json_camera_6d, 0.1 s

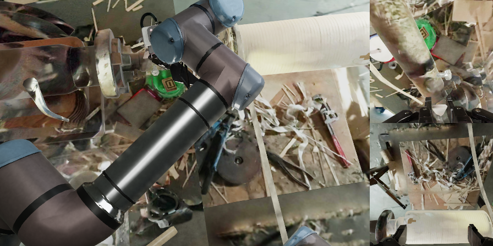R 428 -33 770, -4 -17 98, -100 8 -3, 88. L -78 -182 996, -53 14 84, -25 91 -32, 23. Camera 1153, 0 -35 -94
{"right": {"position": [0.428, -0.033, 0.770], "rotation": [0.078, 0.982, 0.173, -0.996, 0.084, -0.027], "gripper": 0.088}, "left": {"position": [-0.078, -0.182, 0.996], "rotation": [0.811, 0.379, 0.446, -0.254, 0.914, -0.315], "gripper": 0.023}}

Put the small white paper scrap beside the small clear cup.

{"right": {"position": [0.428, -0.033, 0.770], "rotation": [0.078, 0.982, 0.173, -0.996, 0.084, -0.027], "gripper": 0.088}, "left": {"position": [-0.106, -0.274, 1.055], "rotation": [0.836, 0.409, 0.366, -0.317, 0.904, -0.287], "gripper": 0.000}}
